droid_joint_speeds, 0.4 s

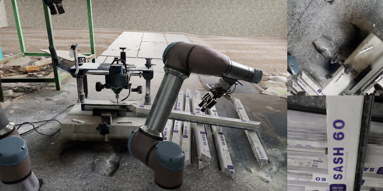R joints 44 -62 80 -79 -66 -143, 550 -541 173, -1 61 -79, -100 -1 0, 66. L joints 39 -100 39 -43 -94 -1, 261 158 714, 10 -25 -96, 78 63 -8, 87. Camera -765 -224 772, 93 2 -37, 3 -100 1

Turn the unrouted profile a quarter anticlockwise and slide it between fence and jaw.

[-0.18, 0.39, -0.60, 0.01, -0.21, -0.10, 0.24, 0.00, 0.00, 0.00, 0.00, 0.00, 0.00, 0.00]
